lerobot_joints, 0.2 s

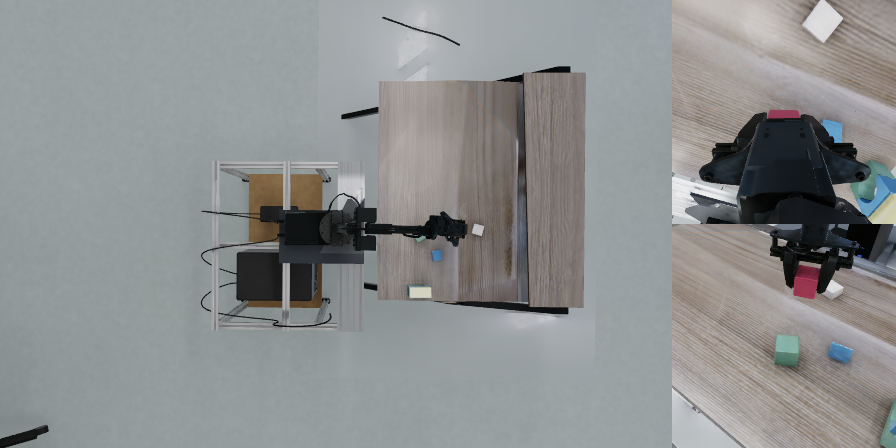R joints -1 7 20 0 62 -24, 305 0 82, 0 0 -100, 38 -92 0, 29. Camera 55 17 1978, -3 0 -100, 100 1 -3
{"j1.pos": -0.9, "j2.pos": 7.4, "j3.pos": 20.2, "j4.pos": 0.3, "j5.pos": 61.8, "j6.pos": -24.2, "grip.pos": 57}

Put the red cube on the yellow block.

{"j1.pos": -8.3, "j2.pos": 3.7, "j3.pos": 21.5, "j4.pos": 0.8, "j5.pos": 64.0, "j6.pos": -27.8, "grip.pos": 26}
